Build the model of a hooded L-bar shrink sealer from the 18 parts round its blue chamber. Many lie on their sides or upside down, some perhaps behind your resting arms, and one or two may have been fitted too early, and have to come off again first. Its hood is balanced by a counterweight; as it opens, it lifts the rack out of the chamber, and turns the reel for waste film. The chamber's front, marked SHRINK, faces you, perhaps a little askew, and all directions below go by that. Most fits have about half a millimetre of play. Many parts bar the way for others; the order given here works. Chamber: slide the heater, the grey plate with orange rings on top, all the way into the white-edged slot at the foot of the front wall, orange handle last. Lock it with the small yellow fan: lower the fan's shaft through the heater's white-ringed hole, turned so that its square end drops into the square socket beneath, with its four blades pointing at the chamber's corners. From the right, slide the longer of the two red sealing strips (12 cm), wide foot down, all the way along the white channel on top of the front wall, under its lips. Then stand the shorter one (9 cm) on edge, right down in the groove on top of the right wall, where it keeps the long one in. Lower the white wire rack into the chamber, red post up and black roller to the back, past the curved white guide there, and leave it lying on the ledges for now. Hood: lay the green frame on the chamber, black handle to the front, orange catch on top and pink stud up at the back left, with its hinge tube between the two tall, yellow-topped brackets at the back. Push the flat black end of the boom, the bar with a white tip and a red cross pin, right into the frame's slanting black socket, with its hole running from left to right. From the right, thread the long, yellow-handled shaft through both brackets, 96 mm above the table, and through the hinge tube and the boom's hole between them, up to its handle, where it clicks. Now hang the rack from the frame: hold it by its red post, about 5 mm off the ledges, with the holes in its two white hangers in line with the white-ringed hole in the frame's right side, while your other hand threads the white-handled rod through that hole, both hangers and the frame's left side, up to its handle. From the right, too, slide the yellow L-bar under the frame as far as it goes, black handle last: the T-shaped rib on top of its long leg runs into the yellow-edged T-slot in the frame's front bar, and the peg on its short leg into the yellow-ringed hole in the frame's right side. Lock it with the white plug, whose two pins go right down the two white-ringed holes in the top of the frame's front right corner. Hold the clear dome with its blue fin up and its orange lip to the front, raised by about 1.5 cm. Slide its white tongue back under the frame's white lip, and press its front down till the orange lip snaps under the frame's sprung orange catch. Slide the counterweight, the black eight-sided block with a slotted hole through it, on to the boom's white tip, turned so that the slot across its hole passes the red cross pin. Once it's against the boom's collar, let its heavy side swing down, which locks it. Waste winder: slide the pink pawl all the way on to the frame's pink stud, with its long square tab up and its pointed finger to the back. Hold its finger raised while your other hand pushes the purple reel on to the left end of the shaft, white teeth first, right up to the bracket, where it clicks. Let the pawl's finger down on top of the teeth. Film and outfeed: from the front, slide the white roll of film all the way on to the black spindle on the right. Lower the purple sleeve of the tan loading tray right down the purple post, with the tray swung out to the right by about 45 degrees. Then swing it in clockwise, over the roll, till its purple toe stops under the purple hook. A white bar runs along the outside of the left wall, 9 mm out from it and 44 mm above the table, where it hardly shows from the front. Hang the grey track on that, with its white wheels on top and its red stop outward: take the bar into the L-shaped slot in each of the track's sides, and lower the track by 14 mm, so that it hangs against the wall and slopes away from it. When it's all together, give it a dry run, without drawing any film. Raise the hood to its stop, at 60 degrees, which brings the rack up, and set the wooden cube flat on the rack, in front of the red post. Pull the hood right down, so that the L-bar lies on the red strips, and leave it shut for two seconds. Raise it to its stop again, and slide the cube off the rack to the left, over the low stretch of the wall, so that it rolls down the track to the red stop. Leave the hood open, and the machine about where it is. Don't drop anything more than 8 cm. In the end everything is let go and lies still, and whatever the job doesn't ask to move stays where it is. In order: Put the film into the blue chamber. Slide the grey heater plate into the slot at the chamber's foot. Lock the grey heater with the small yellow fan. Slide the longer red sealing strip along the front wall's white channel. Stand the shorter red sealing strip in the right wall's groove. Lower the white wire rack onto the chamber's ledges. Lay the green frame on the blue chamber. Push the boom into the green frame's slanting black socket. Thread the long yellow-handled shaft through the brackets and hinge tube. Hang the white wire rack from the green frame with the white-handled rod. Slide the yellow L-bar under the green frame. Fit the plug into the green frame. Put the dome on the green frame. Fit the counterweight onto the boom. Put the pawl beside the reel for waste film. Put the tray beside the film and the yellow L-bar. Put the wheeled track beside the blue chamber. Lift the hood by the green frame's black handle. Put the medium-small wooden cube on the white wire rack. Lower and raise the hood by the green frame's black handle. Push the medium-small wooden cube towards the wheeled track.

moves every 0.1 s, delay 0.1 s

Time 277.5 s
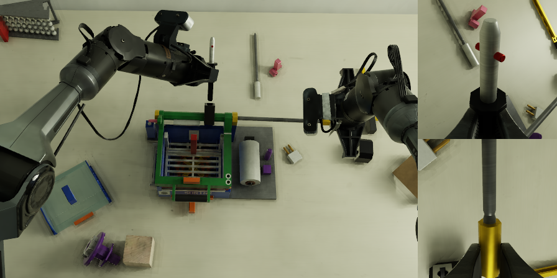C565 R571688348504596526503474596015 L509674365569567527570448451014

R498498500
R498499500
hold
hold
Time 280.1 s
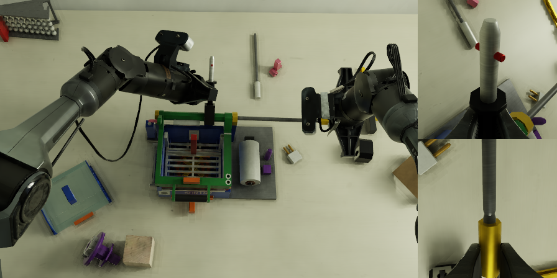C565 R570687348504596526503474596015 L509680358569568525570448451014

L500505496
L500505496
L500503497
L500502499
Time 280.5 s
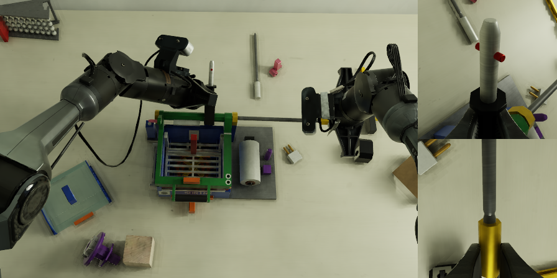C565 R570687348504596526502474596015 L509681357569568526570448451014

L501502499
L501502499
L501502499
L501502499
L501502499
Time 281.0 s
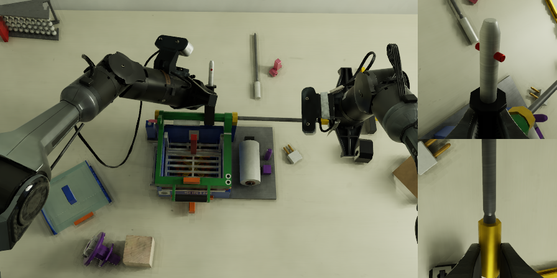C565 R570687348504596526502474596015 L509681357569568526570448450014

L500502499
hold
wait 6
L500501499499500500515
L500501499499500500515
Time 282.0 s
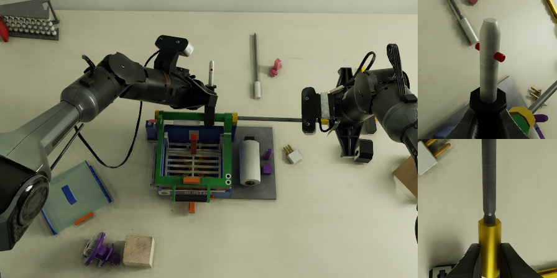C565 R570687348504596526502474596015 L509682357569568526570448450019

L500500500500500500509
L499499502
L499499502
L499499502
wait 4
L495496500
L491493499
L484484494501500500500
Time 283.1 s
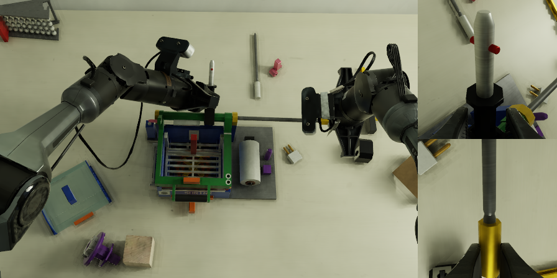C565 R570687348504596526502474596015 L509681357569568526570448450028

L476475491502500501500
L481470485506503503500
L488469481510506505500
L497470478513509507500
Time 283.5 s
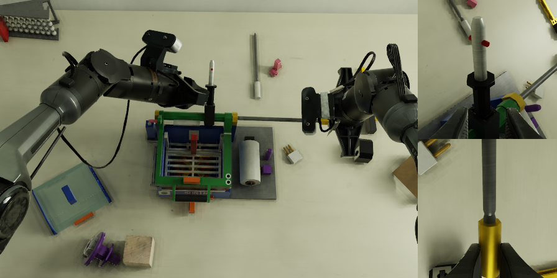C565 R570687348504596526502474596015 L503672354568567529570453446028

L502471477516511509500
L505472475518512509523
L505472475518512509523
L503472476519511509536
